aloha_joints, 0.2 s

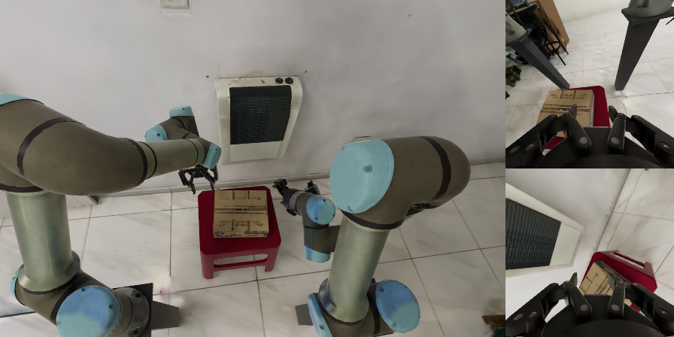R joints 90 -61 152 -217 -82 -110, 403 -140 701, 54 21 -81, -69 -44 -58, 69. L joints 55 -60 107 -112 -117 -23, 415 154 701, -55 -21 -81, -7 98 -20, 69. Camera -22 49 1617, 50 -8 -86, -3 -100 8
[0.959, -1.052, 1.871, -1.956, -2.037, -0.393, 0.79, 1.577, -1.072, 2.662, -3.783, -1.425, -1.927, 0.79]

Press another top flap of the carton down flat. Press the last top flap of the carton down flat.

[1.015, -1.119, 1.895, -1.889, -2.011, -0.335, 1.00, 1.440, -1.197, 2.690, -3.664, -1.349, -2.041, 1.00]
